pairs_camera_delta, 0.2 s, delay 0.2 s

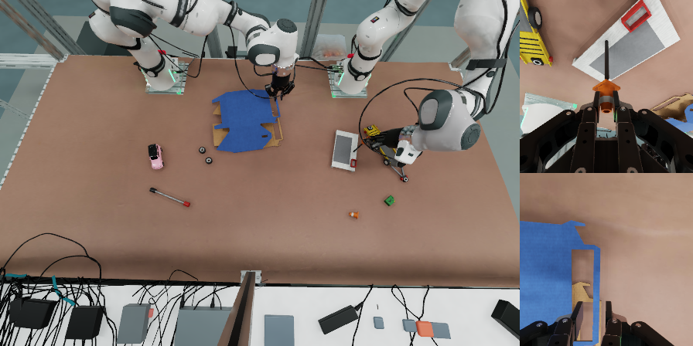R 90 -370 991, 0 31 95, 99 -15 5, 28. L 469 -145 870, -26 -13 96, -86 49 -17, 19. Camera 932, 1 -32 -95

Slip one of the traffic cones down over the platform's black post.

R: position x=-11 y=+0 z=-10 rotation rx=-0.5 ry=-1.3 rz=-0.6 grip=-1 | L: position x=+0 y=+0 z=+0 grip=-19
